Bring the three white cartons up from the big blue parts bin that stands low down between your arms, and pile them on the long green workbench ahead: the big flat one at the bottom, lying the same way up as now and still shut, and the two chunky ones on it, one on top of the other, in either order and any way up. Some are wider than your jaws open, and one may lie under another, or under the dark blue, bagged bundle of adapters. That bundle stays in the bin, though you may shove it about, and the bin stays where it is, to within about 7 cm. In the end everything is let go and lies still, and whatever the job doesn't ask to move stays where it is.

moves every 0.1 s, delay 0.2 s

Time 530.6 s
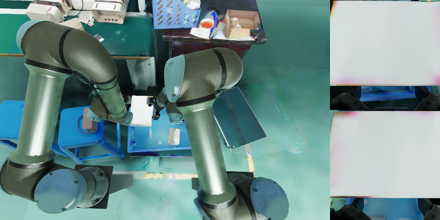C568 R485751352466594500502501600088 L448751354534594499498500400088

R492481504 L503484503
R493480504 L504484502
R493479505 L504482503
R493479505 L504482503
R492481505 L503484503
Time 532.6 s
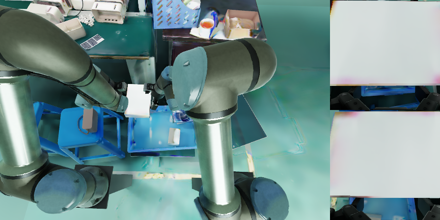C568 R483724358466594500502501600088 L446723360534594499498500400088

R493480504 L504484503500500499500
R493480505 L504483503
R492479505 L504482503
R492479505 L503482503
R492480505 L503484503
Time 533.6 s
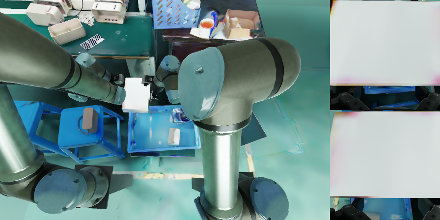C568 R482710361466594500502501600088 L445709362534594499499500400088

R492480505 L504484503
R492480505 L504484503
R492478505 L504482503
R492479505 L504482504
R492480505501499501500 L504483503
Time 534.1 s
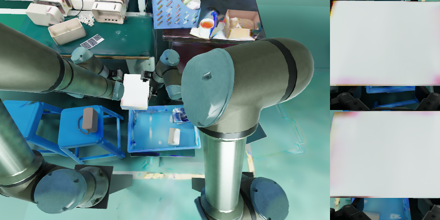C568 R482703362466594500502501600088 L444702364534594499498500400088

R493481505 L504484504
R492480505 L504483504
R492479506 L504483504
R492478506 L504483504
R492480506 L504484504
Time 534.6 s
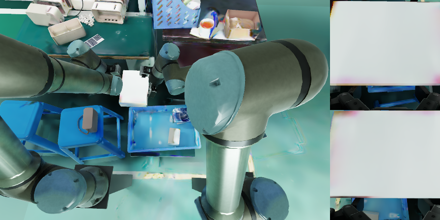C568 R481696364466594500501501600088 L444695365534594499498500400088

R492480506 L504484505
R492481508 L504484506
R492480508 L504484507
R492480509 L504484507
R493482507 L505485506
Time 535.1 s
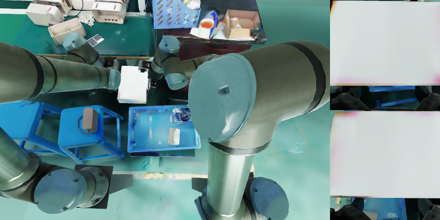C568 R481689367466594500501501600088 L443688368534594500499500400088

R492482509 L505485507
R493483509 L505486508
R492482512 L504485510
R492484511 L505486510
R492484511 L505487510
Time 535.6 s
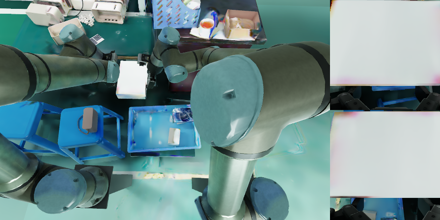C568 R480683370466594500501501600088 L443682371534594499498500400088

R493486510 L506488510
R492486513 L505489511500500499500
R493488513 L506488513
R492487514500498501500 L505489513
R492489513 L505491512
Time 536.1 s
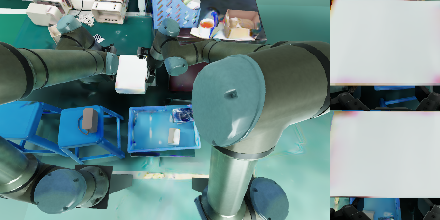C568 R480678376466594500501500600088 L443677376534594500499500400088

R492489513 L505493512
R491492514 L505494514
R492491514 L506495515
R492492516 L506494516
R493492513 L506495513
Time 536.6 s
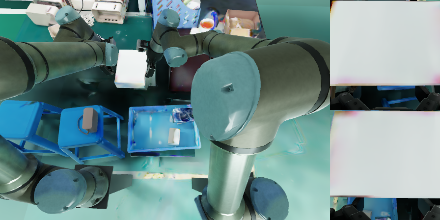C568 R480674382466594499500501600088 L442674383534594500499500400088

R492494515 L506496514
R492495514 L506498514
R492495516 L507498516
R493495515 L507498516
R492495515 L507498515
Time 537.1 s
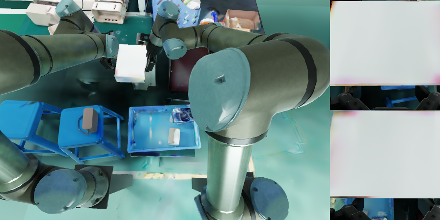C568 R480673389466594499500501600088 L442672389534594500499500400088

R492497514 L507499515
R492497515 L507500515
R492498515 L507501516
R492498516 L507501516
R492498514 L507500514
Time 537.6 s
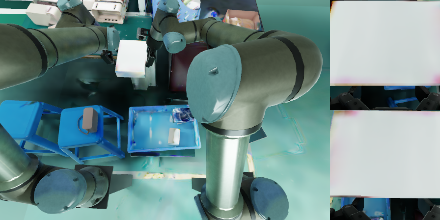C568 R480672396466594499500501600088 L442672397534594500499500400088

R491498515 L507500515
R492498514 L507501515
R491498516 L508501516
R492499515 L508501515
R491498515 L508501515
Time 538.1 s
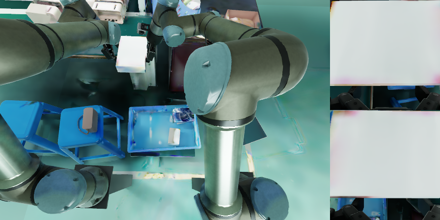C568 R480672403466594500500501600088 L442672404534594500499500400088

R492499514 L508502515
R491498515 L508501515
R491499514 L508501516
R491498516 L508501516
R491499513 L508502514
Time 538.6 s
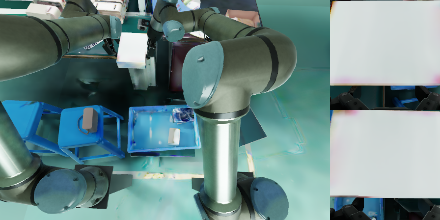C568 R480672410466594499500501600088 L442672411534594500499500400088

R490498514 L508501515
R491499513 L508501515
R490498516 L508501517
R491499514 L508501516
R490498514 L509501515
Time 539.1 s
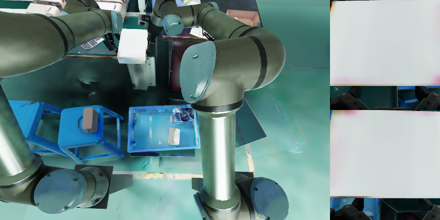C568 R480673417466594500501501600088 L442672418534594500499500400088

R491499513 L509501514
R490499514 L509502515
R491499515 L509502516
R490499516 L509502516
R491499513 L509501514
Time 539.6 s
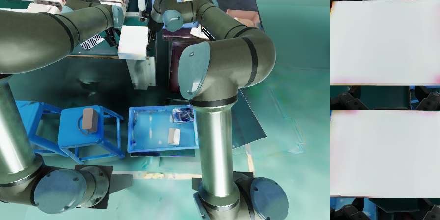C568 R480673425466594500500501600088 L442673425534594500499500400088

R490499514 L509501514
R490500513 L509502514
R489499515 L509502516
R490500514 L509503516
R489499514 L509502515
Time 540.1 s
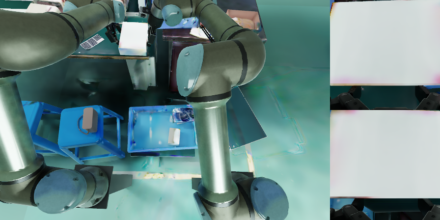C568 R480674431466594500501501600088 L442673432534594500499500400088

R490504510 L509507512
R489507510 L509510511
R490511508 L510514510
R489510509 L510513510
R490507505 L510511507
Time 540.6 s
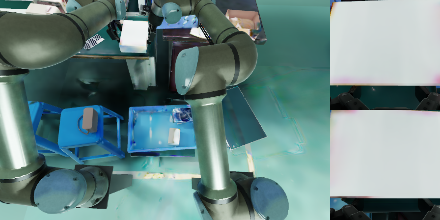C568 R480677438466594500500501600088 L442676438534594500499500400088

R489505503 L510508504
R490504499 L510507501
R491503499 L509507500
R492504498 L508507499
R494501499 L506505499500500499500
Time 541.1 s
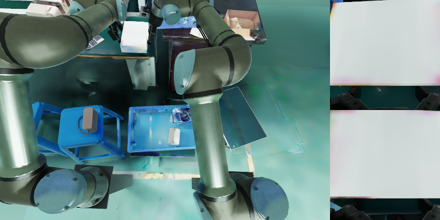C568 R480680440466594500501501600088 L442680440534594500499500400088

R497501499 L503504499
R500501499 L500504499
R503501500500500500500 L498502499500500500500
R503500500 L498502500
R505498500 L495502500
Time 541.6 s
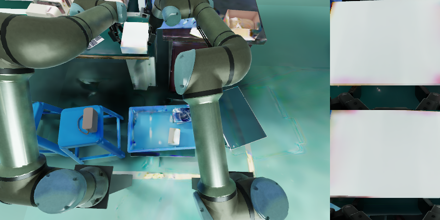C568 R480682440465594499500501600088 L442681440535594500499500400088

R506497500 L495499501
R507497500 L493500500
R507497501 L494499500
R506497500 L494499501
R506497500 L495499501
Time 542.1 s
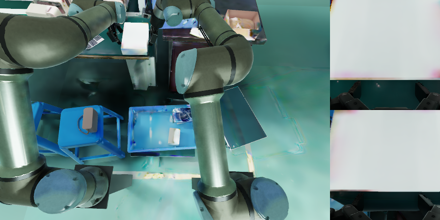C568 R482682440466594499500501600088 L439681440534594500500500400088

R505497500 L496499501
R505497501 L496500500
R504497501 L497500500
R503492500 L496494500
R504486500 L496488500
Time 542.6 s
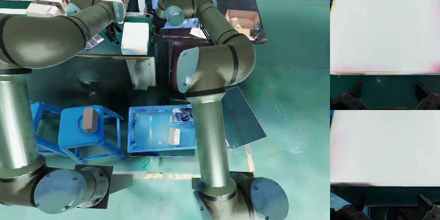C568 R485681440466594499500501600088 L437681440534594500500500400088

R503488499 L497489501
R502493500 L499494501
R500497500
R500497500
R500497500
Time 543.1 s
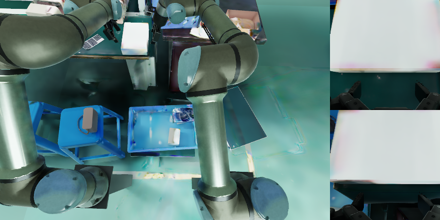C568 R485679440466594499500501600088 L436678440534594500500500400088

R500497500
hold
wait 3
R504502497
R516505489497502499500
R532510477495503498500
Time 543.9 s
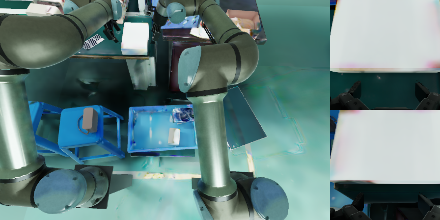C568 R486678440466594499500501600088 L436678440534594500500500400088

R547513463492505497500
R556516449490505496500
R558516440489506496500
R555517434489506497500
R548514436490505498500
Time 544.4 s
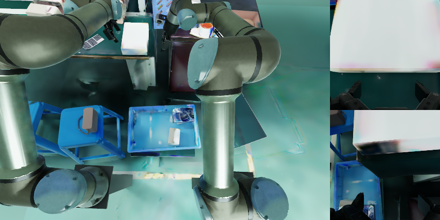C568 R505684422470595489507513599088 L436678440534594500500500400088

R537511445492504498500
R523506464495502498500
R510503483
R503501497
hold
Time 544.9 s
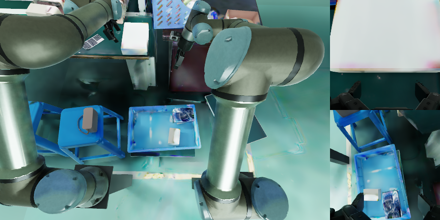C568 R520688400472594481513524596088 L436678440534594500500500400088

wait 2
R504508502
R514527508501499501500
R528556515503498502500
R542585519504497503500
R554609517505497503500
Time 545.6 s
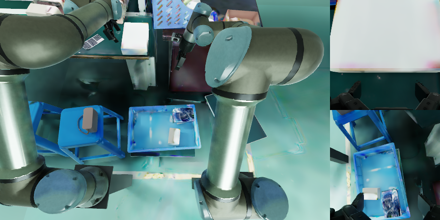C568 R524696403471594482512522597088 L436678440534594500500500400088

R563626509505496503500
R569637498506495503500
R544591493504496502500
R544593484505497502500
R546600474506496502500
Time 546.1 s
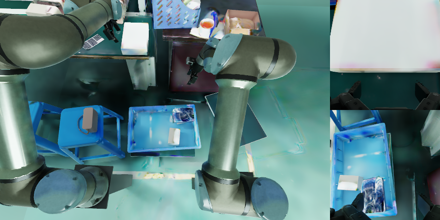C568 R551749406468594488505514599088 L436678440534594500500500400088

R542590475504497502500
R535583467504497501500
R532583461505497501500
R539605445507495501500
R528584447505496501500
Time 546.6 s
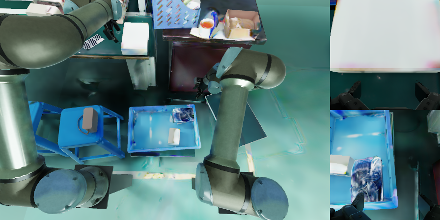C568 R568787394466594494500506600088 L436678440534594500500500400088

R518562455504497501500
R510538470
R503518486
R500505496
hold
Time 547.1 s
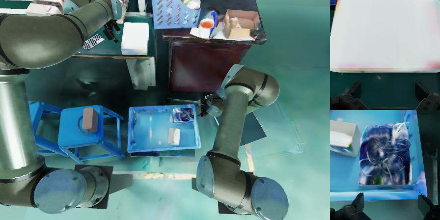C568 R577812378465594498495500600088 L436678440534594500500500400088

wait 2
L503498498
L511490491501503501500
L521479479503506501500
L532468466505510502500
L538462454507512502500
L543458443508514502500
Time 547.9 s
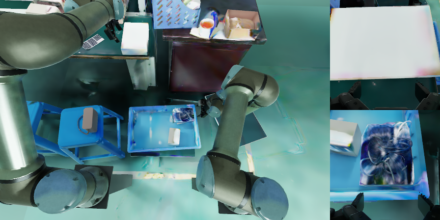C568 R577813378465594498495500600088 L442672434533594501494503400088

L543457432508516502500
L540459423509517502500
L535464417509517502500
L528471414510517502500
L522478415509516502500
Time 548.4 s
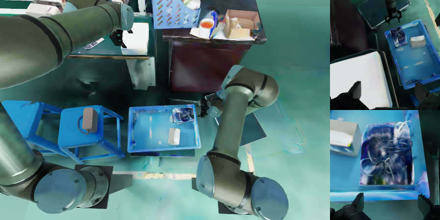C568 R577813377465594498495500600088 L460654403531595506470516406088

L515485419509515502500
L509491428507513501500
L504496440506511501500
L502499454505509501500
L501501471503506501500
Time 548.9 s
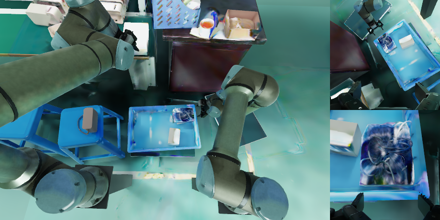C568 R577813377465594498495500600088 L466647369531595511450526418088

L500501487501503500500
L500501496
hold
hold
hold
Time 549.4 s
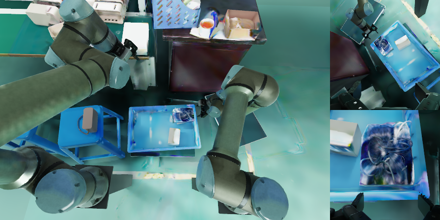C568 R577813377465594498495500600088 L467647362531594512445528421088

hold
L502502502
L507506507500498500500
L514513516499497500500
L522521525498495500500
L530529533496495500500
L536539538496493500500
L542549542495492500500
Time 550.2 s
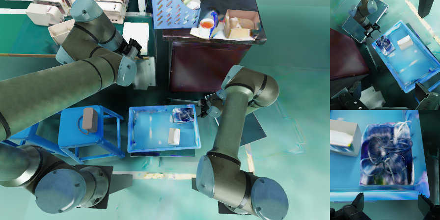C568 R577813377465594498495500600088 L473653369531595511450526418088

L546562543495491500500
L550573542495490500500
L552586539495489500500
L552595534494489500500
L551607528494489501500
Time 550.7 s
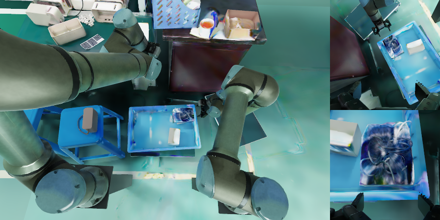C568 R577813377465594498495500600088 L494681388529595509462520410088

L547615519494488501500
L543622510494488501500
L536626501494488501500
L530627491495489501500
L522626483495489501500
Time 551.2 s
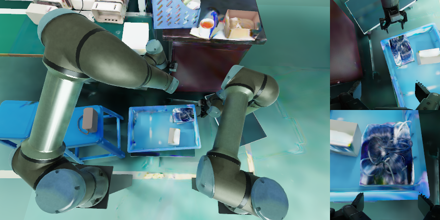C568 R577813377465594498495500600088 L515732397527596505480511403088

L515621476495489501500
L508614471495490501500
L502604467496491501500
L497593466496492501500
L494579468497493501500
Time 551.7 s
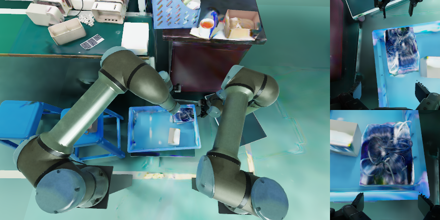C568 R577813377465594498495500600088 L521785387526597502496503400088

L493564472498494501500
L493547478499496501500
L495529486499497501500
L498513494
L499504498
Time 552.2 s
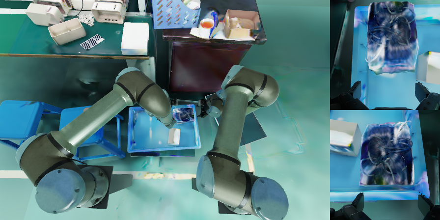C568 R577813377465594498495500600088 L519811375524597501504500400088

L499502499
L499502498
L499502498
L499501499
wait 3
R500505500500500500483 L500507499500500500460
R499509499500500500483 L500513499500500500460
R499513499500500500484 L500517499500500500460
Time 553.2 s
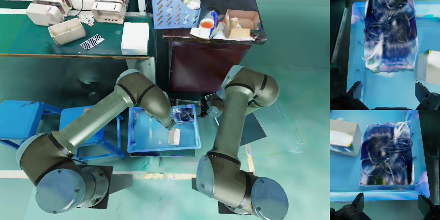C568 R577813377465594498495500600087 L518813375524597501505500400088

R499512499 L500515499500500500460
R499512500 L500515499500500500462
R499512499 L501516499500500500473
R498513499 L501517499500500500482
R498512499 L501516499
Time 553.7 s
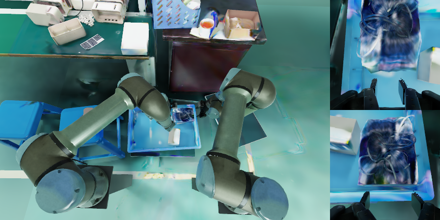C568 R576818377465594498496500600071 L518820374524597501505500400024

R498512500 L500515500
R499512500 L500515500
R499513500 L500516500
R498512499 L500516499
R498512499 L500516499
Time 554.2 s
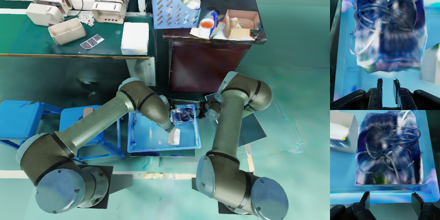C568 R576824377465594498496500600071 L518827374524597501505500400020

R498512499 L500516499
R498513499 L501516499
R498513499 L501515499
R496512499 L503514500
R494511499 L505512501
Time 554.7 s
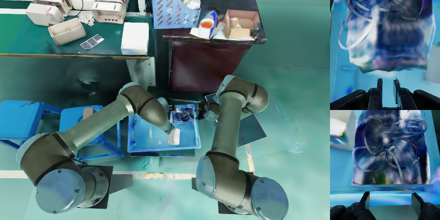C568 R575830376465594498496500600071 L518835373524597501505500400020

R495507500 L505507501
R495503500 L507503500
R495500500 L509500500
R494500500 L509500501
R494500499 L508498501
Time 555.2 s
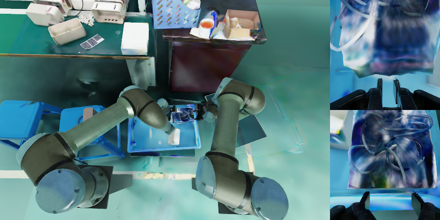C568 R573833376465594498496500600071 L520838373524597501505500400020

R494500498 L507497502500500499500
R495500498 L506497502
R496500498 L506495503
R496500498 L506495503501501499500
R496500498 L506495503
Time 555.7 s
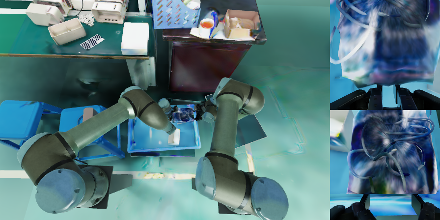C568 R572833376466594498496500600071 L522837374524597501505500400020

R496496498499499501500 L507491504
R496493498 L507488503
R494488498 L505482503
R492485500 L503480504
R492487500 L503483504
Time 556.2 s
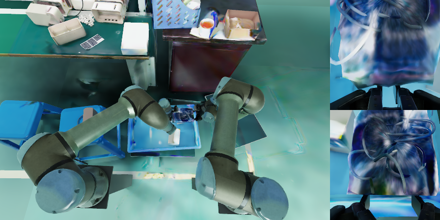C568 R571831375465594497495501600071 L522836373524597501504500400020

R495493500 L505489505
R497498500 L507493505
R497499500 L507494505
R497499500 L507494505
R497499500 L507494505
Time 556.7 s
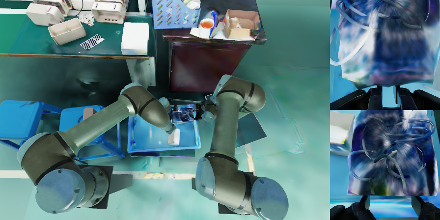C568 R570828375465594497495501600071 L521833373524597501504500400020

R497499500 L507494505
R497499500 L507494505
R497499500 L507494505
R497499500 L507494505
R497499500 L507494505
R497499500 L507494505
R497499500 L507494505
R497499500 L507494505
R491499500 L501494505
R485499500 L496494505
R479499500 L492494504
R479499499 L493494504
R479499498 L493494504
R484499498 L498494504
R484499498 L497493504
R482499498 L495493504
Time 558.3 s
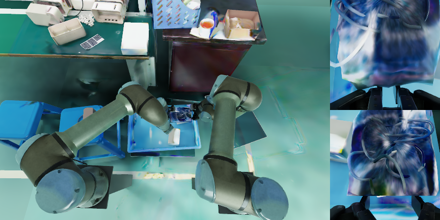C568 R563828375466594498495501600071 L514833373523597501504500400020

R478499498 L491493504
R479500498 L492494505
R480500498 L493494505
R480500498 L492494505
R479499498 L492493504
